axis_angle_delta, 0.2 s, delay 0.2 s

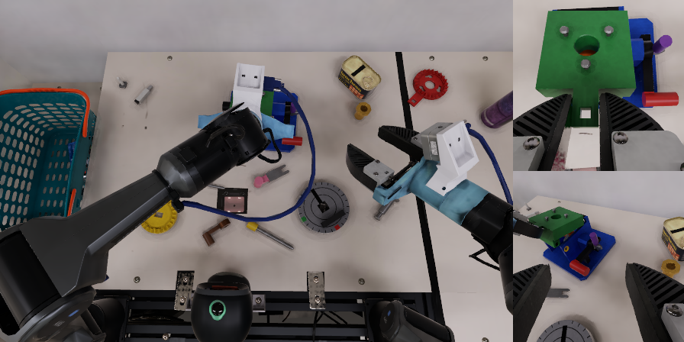R 309 -217 193, 70 55 -44, 52 -83 -20, 68. L 377 -4 130, 49 -2 -87, -11 -99 -4, 22. Camera 109 -27 685, 29 1 -96, 1 -100 -1

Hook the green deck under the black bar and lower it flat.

right gripper: 6.9
left position: -0.3 -0.1 -0.2; rotation: -0.91 0.21 -0.35 3.2; gripper: 0.0
